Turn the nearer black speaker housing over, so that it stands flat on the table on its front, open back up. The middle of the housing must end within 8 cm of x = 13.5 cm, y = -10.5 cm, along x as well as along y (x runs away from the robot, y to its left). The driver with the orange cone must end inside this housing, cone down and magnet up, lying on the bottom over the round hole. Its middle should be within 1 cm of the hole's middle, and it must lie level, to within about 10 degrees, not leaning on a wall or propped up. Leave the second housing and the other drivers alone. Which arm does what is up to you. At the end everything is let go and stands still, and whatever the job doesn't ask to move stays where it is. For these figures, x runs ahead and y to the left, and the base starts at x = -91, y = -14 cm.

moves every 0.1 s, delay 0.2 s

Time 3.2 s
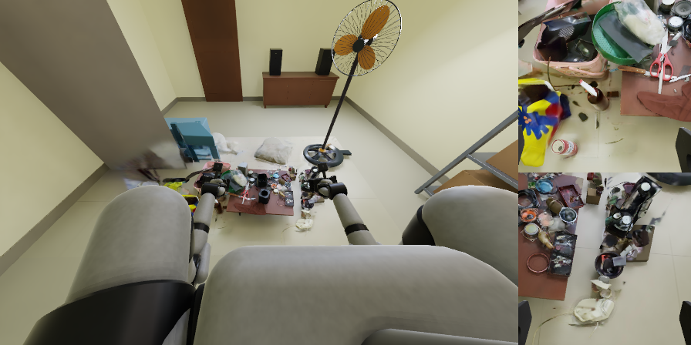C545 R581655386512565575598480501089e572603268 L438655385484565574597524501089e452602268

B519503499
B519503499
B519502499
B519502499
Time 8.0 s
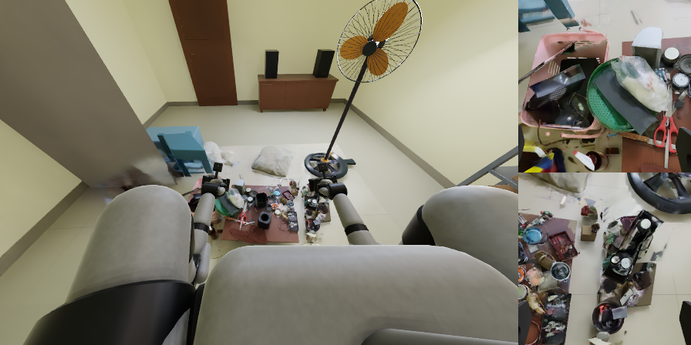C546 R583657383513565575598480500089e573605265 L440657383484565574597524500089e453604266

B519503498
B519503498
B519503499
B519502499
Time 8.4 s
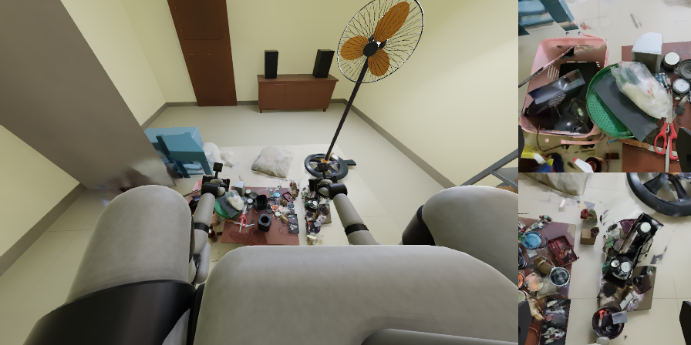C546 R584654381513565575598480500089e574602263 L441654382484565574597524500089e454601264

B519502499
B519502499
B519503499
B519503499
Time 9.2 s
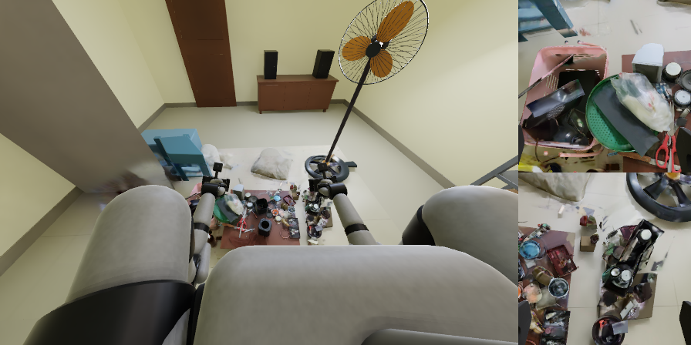C546 R581657388513565575598480501089e572605270 L438657387484565574597524500089e451604270

B519502499
B519503499
B519503499
B519503499
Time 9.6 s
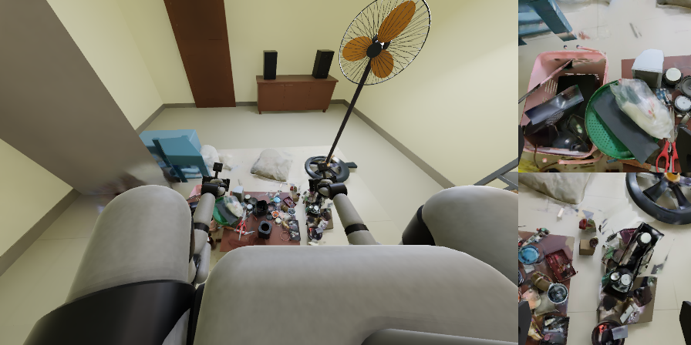C546 R582658386513565575598480501089e573606268 L439657386484565574597524500089e452604268

B519503499
B519502498
B519502498
B519502498
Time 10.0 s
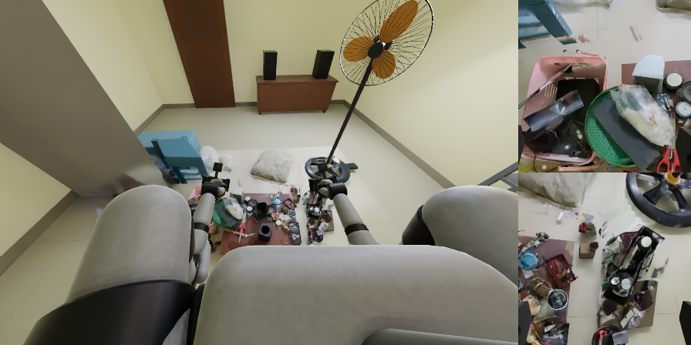C546 R585656386513565575598480500089e575604268 L441656386484565574597524500089e455603269

B519502499
B519503499
B519503499
B519503499
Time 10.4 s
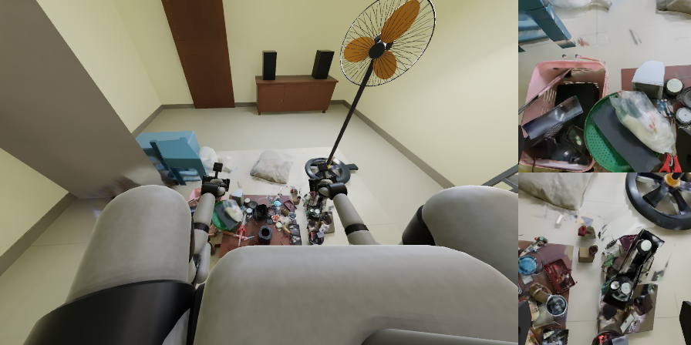C545 R584655388512565575598480502089e575603270 L440655387483565574597524501089e455602270

B520502499
B519502499
B519502498
B519502498
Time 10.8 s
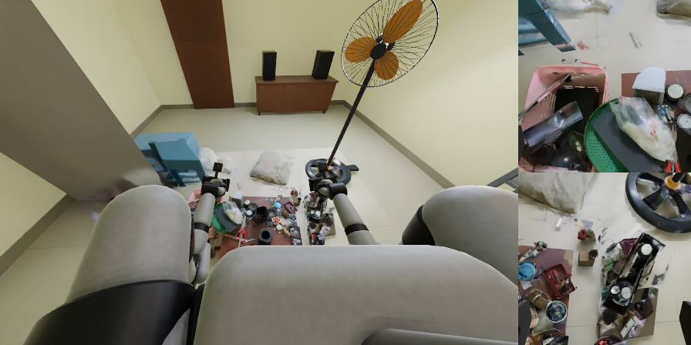C545 R584657384514565575598480499089e572605266 L440656386485565574597524499089e452604268

B519502499
B519503499
B519503499
B519503499
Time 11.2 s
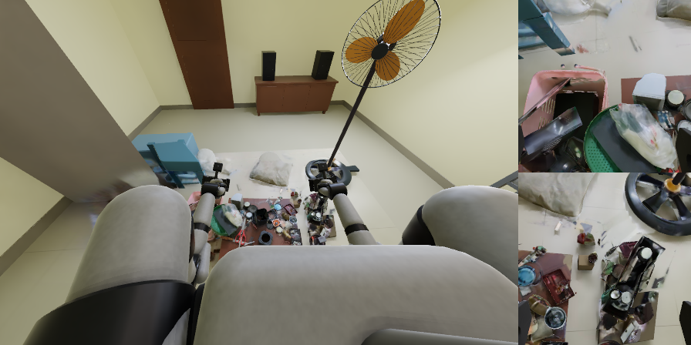C546 R585657384513565575598480501089e575605266 L442657384484565574597524500089e455604267

B519502498
B519502498
B519502498
B519502499
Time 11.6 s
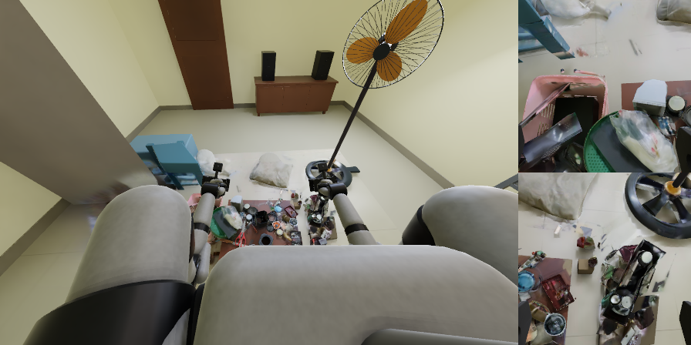C546 R582655385513565575598480500089e571603267 L438654386484565574597524500089e451602268

B519502499
B519503499
B519503499
B519503499
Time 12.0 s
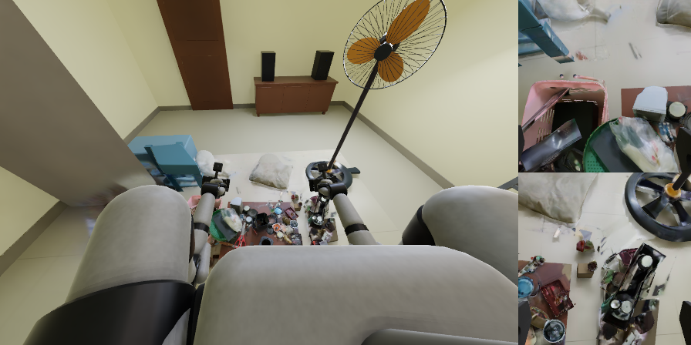C546 R583655383513565575598480500089e573603265 L440655383484565574597524500089e453602266

B519502498
B519502498
B515502499
B510501500
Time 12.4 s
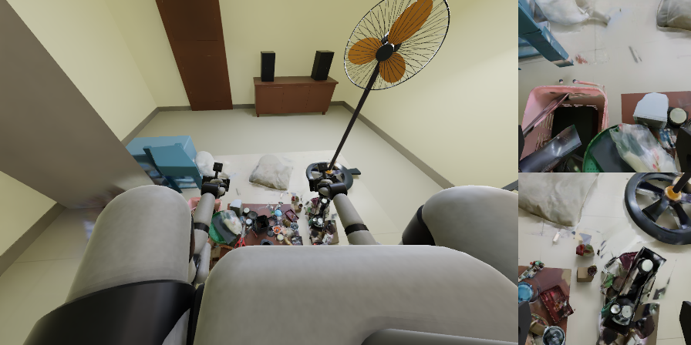C546 R583656386512565575598480501089e574604268 L440656386484565574597524501089e454603268

B505501500
hold
hold
hold
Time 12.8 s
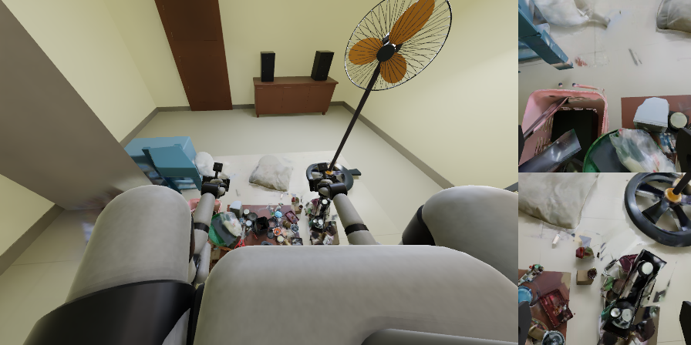C546 R583659381513565575598480500089e573607264 L439658382484565574597524500089e453606265

hold
hold
R499502498499499500500 L501501498499501498500
R498503497499498500500 L502501495499502496500
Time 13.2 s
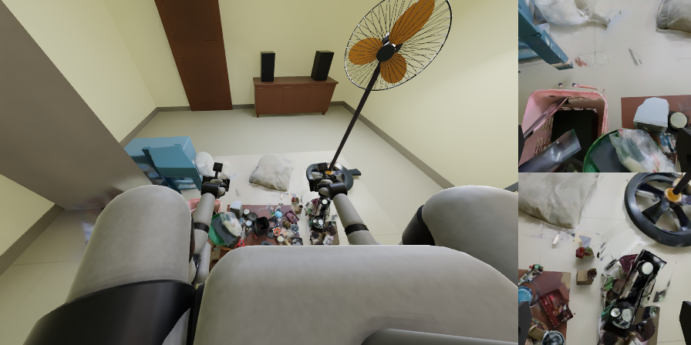C546 R583659381513565575598480500089e573607264 L439658382484565574597524500089e452606264

R495508492498495499500 L504501490498505492493
R493511488497493499500 L503504484497507489493
R494517483495491498500 L503507479495509487491
R493518481495490498500 L505508476494510485500
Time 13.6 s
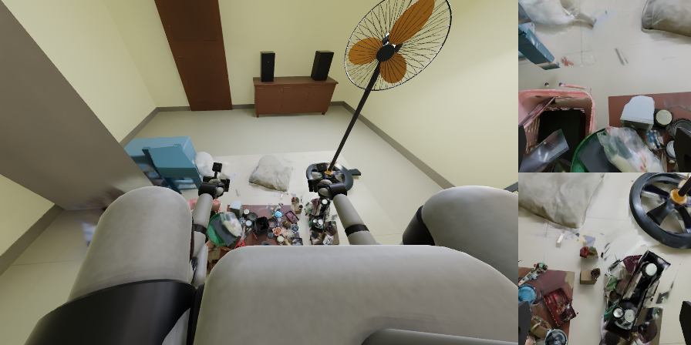C546 R580660380509566575598480506089e574607262 L442658379496567574599513493082e450606261

R493517481495489498500 L505506476495511484494
R494518481495489498500 L505505476495511484500
R494517482495489498500 L505506475495511484494
R493516482495489498500 L507505476495511483495
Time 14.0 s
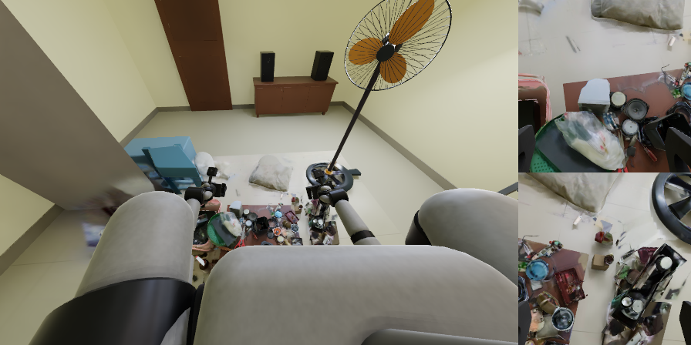C546 R576667373499571570596480521089e579606258 L444661370522570567597490478074e443605255

R493516482495489497500 L506505476495511484493
R493517482496489497500 L505505477495511484500
R493517482496489498500 L503507475494510484494
R493518481495490498500 L504506475494510484500
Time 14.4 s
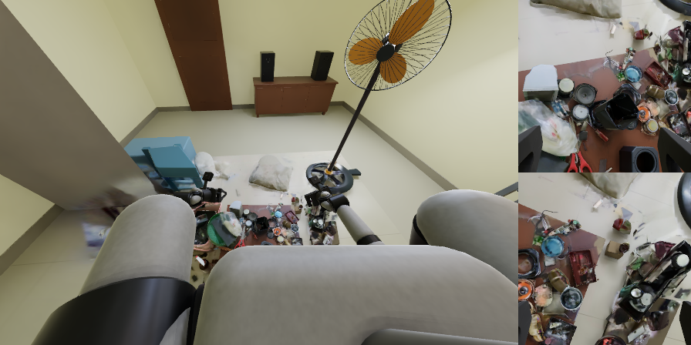C546 R572673367491575565591480536089e583605256 L448661362549566557587466465066e437602252

R494518480494490498500 L505505476495510484494
R494519480495489498500 L504504477495511483500
R495518481495489498500 L504503478495511483493
R495518481495489498500 L505501480496511484500
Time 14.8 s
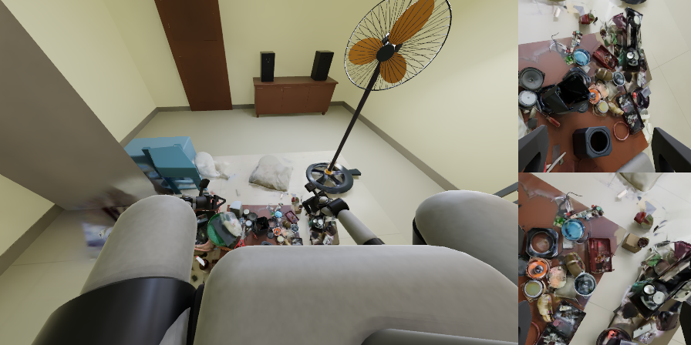C546 R567679360482579558585482550089e586603255 L450664351571555544571444457058e433599252

R493518482495489498500 L506501480496510484494
R494518484496490497500 L506501479495510484500
R491522486496490497492 L505501480496510484494
R486526486496490498492 L505500482497510485495
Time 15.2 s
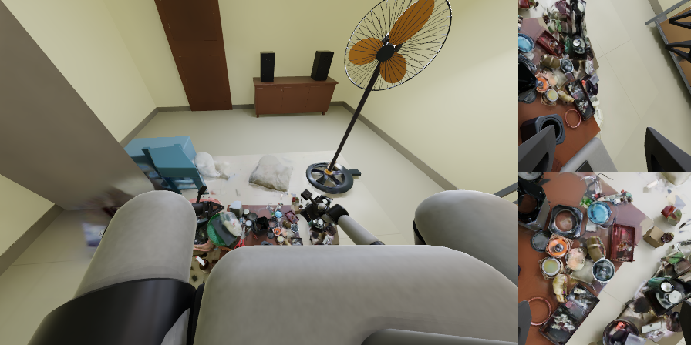C546 R563687353476583550576485563089e588602255 L453665342588539529548426453050e431596256

R489519492497494499500 L504500490498507490500
R482517497498495501495 L506499493498506491500
R476521499499494501495 L506499491498507490500
R473527496498494501500 L507500488497507489500e509484537
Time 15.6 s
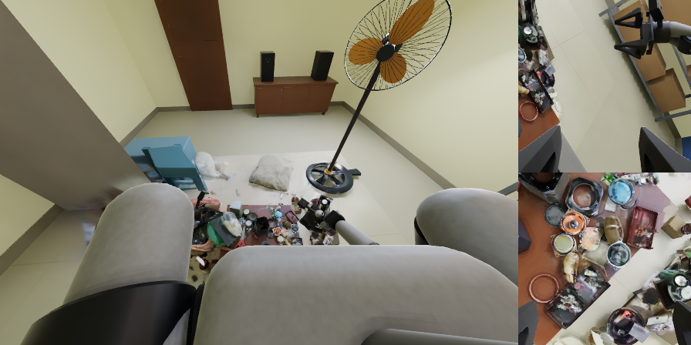C546 R561697347475587542569486571079e586603257 L453666336595525518530418452045e432594264

R479516497499496501500 L507499494499504492500e505483531
R479516498499496501495 L503496500500503493495
R478520500499495501494 L503497498500503494495
R481518500499496501500 L498504496499505495500
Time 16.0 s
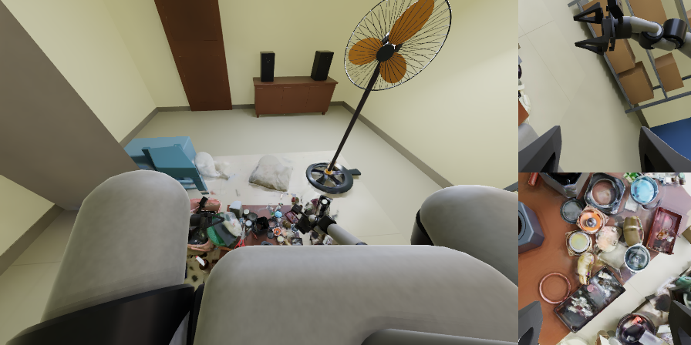C546 R555705344473588538565487575074e581606260 L456666331598514511517413454043e433591272

R481523496499496501500 L498509491498504495500e484515497
R489517497499497501500 L497509495499504495500
R501518494 L496505501500503496500
R496523494498497499495 L496512502500503496500
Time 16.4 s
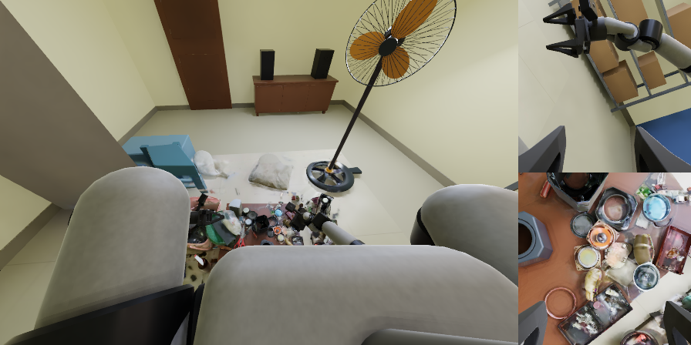C546 R547700345470588536562489578070e580603261 L457657330600507504508411455040e428583275

R488534490497495498495 L499520500499501498500
R490528490497496499500 L500518500499503496500
R490527493498496499500 L502517499499502497500
R493517499 L498513502500503496500
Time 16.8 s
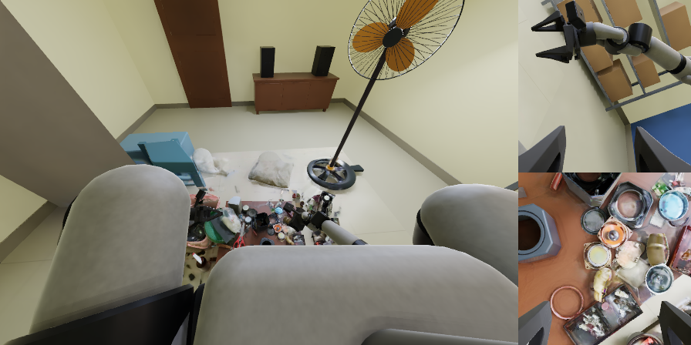C546 R543700343468590532557491582065e583604262 L457653330600504504505411455040e426581273

R499517496 L497510501500503497500
R495523495498497499494 L498519504500501499500
R497523493498497499494 L497518505500502498500
R491528491497496499500 L500525506500500499500
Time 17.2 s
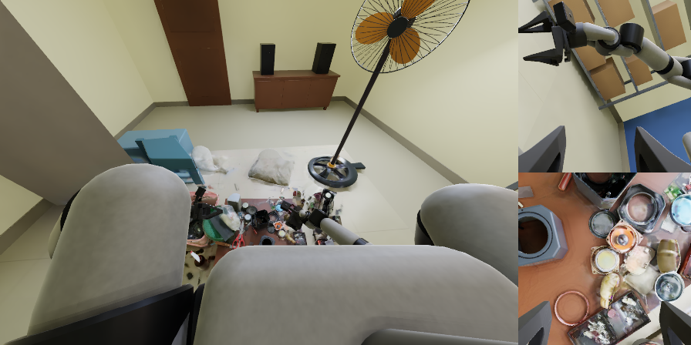C545 R537690341467589531555491583062e582599259 L455642330600502501502411455040e421574271

R496519496 L498519505500502498500
R491525494498497499500 L500524506500500499500
R495518496 L498518506500502498500
R498516496 L499514504499502498500
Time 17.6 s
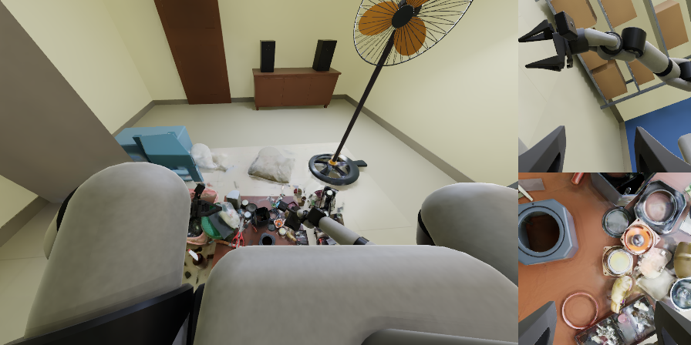C545 R533690343466590527550493586059e585601264 L455643334600501502502411455040e421576274

R493521496498497499495 L498521507
R488534491497494498495 L498533510501499501500
R491527492497496499500 L499527507500501498500
R488525496498497500500 L502527507500500499500
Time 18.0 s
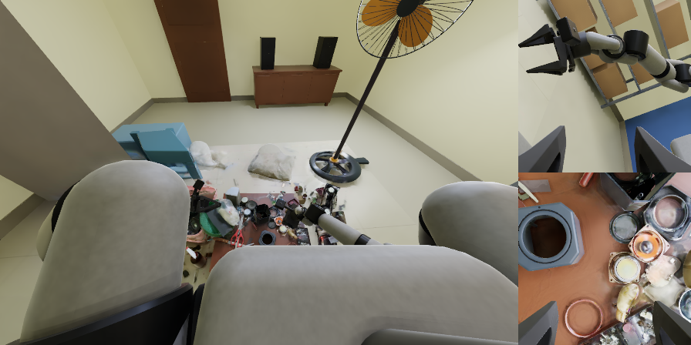C545 R533688339466591523545494589054e589601263 L457641335600502502503411455040e423575273

R489515502 L499519505
R497512499 L499512503500503497500
R496506499e509529500 L499506503500503497500e490520497
R488515497499497500500e505535503 L497519508500502498500e495529501
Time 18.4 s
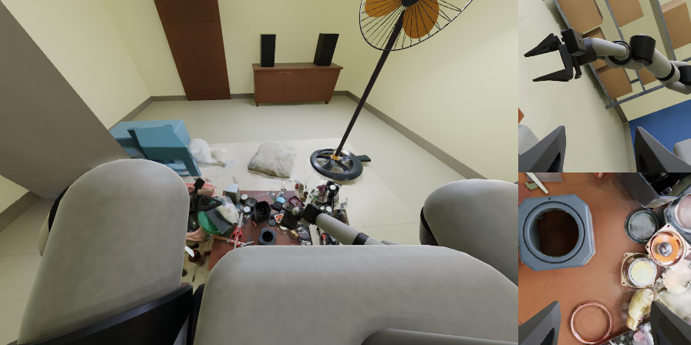C546 R531683339467592521545496589054e588598265 L458637339600502501502410456040e424573277

R490533492497495498500e501537507 L498534509500499500500
R493529491497497498500e505535507 L499528506499502498500
R487523495498497500500e503535508 L502526507500501499500e498534504
R489511503e507532508 L497517508500503497500e494528501
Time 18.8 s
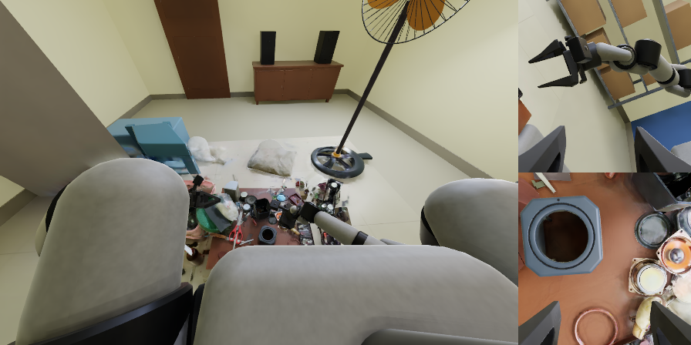C546 R523684336467593516540498592054e585600266 L453639341600502503503410456040e419574277

R495512501e509532508 L498515505500503497500
R492513499500498500500e508532507 L500519505500502498500
R499514498e511530507 L497515505500503498500e493527499
R501517496499498498500e511530507 L498517505500503498500e494529499
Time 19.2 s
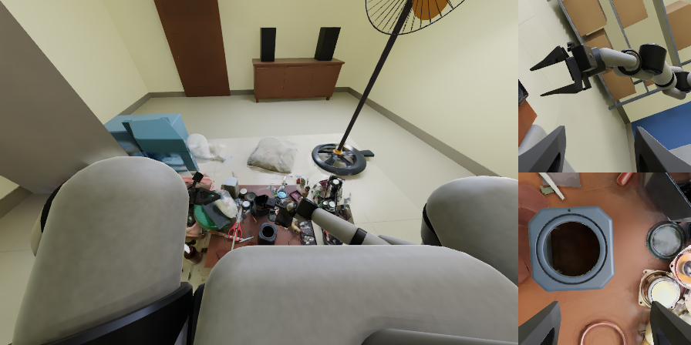C545 R521674339464592516537498593054e589597270 L456632345600502503503411455040e422571279

R499516497499498499500e510530508 L498520505500503498500
R498516497e508531508 L497520506
R500515497499498499500e509530508 L498516507500502497500e494528500
R502512498e510529509 L497513503e492527497
